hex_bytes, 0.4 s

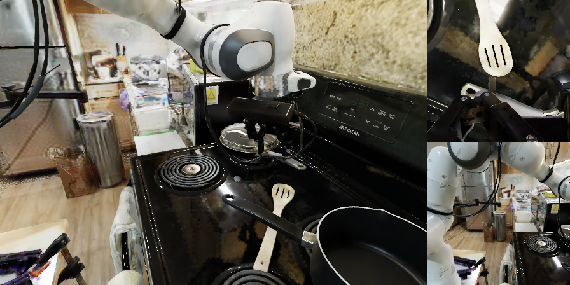R 155 298 542, 14 99 8, -80 6 60, 62. Camera 477, 0 44 90, 100 0 0

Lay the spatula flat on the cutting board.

9CA6888907D88A47295DE
